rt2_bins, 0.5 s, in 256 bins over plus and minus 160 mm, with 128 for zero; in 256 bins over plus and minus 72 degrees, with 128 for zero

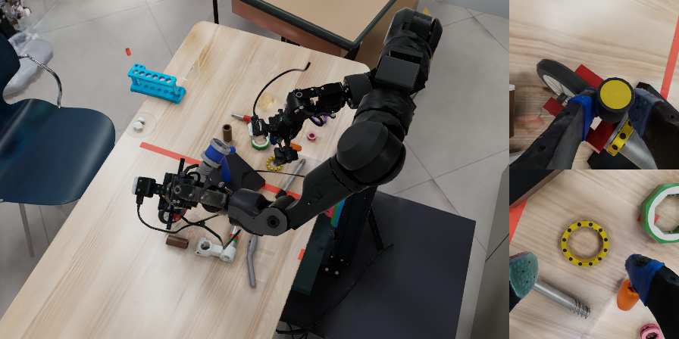R 249 -66 56, 23 13 -96, 49 -87 0, 64. L 431 181 106, 48 -31 -82, 17 -89 43, 22. Camera -20 739 1240, 21 -52 -83, -93 -38 0

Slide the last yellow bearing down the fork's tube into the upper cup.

0 125 125 110 128 129 129 77 128 127 128 128 128 128 255
